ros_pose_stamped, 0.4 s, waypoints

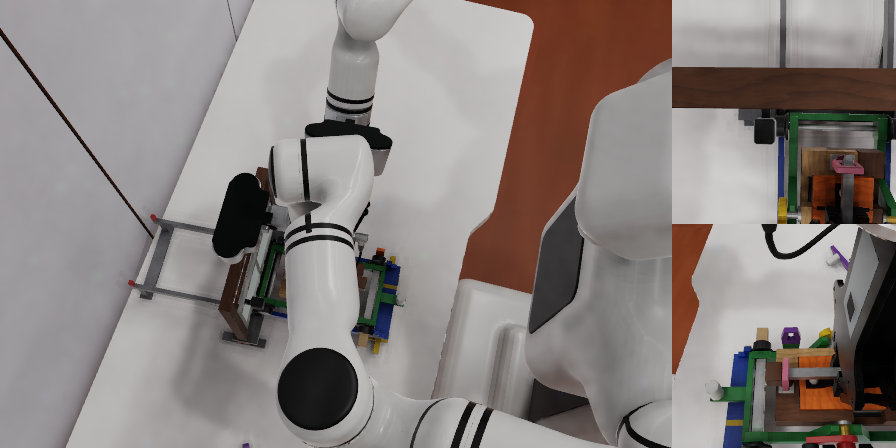R 326 -50 90, -5 55 -84, 100 9 0, 20. L 323 13 100, 1 -1 -100, 8 -100 1, 13. Camera 227 260 949, 11 -36 -93, -96 -29 0
right_pose: {position: {x: 0.3259, y: -0.0503, z: 0.0901}, orientation: {x: -0.645, y: -0.708, z: -0.192, w: 0.213}}
right_gripper: {position: 0.0196}
left_pose: {position: {x: 0.3233, y: 0.0130, z: 0.0999}, orientation: {x: 0.999, y: 0.041, z: 0.003, w: 0.003}}
left_gripper: {position: 0.0132}

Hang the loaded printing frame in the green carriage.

right_pose: {position: {x: 0.3133, y: -0.0687, z: 0.1113}, orientation: {x: -0.651, y: -0.712, z: -0.177, w: 0.195}}
right_gripper: {position: 0.0190}
left_pose: {position: {x: 0.3233, y: 0.0130, z: 0.0999}, orientation: {x: 0.999, y: 0.041, z: 0.002, w: 0.003}}
left_gripper: {position: 0.0000}
